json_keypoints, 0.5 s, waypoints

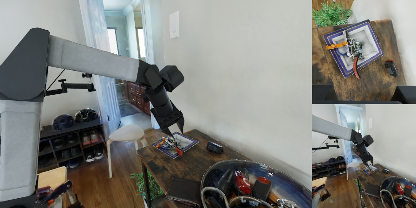R 457 43 137, 44 27 -86, 89 -24 38, 32. Camera 194 -357 410, 41 86 -31, 89 -45 -8
{"arm": {"points": [404.3, 10.2, 239.3, 433.7, 49.0, 126.6, 480.3, 36.4, 146.5]}}

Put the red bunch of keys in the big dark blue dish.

{"arm": {"points": [410.7, 87.8, 213.5, 429.1, 120.1, 96.5, 477.5, 119.2, 115.4]}}
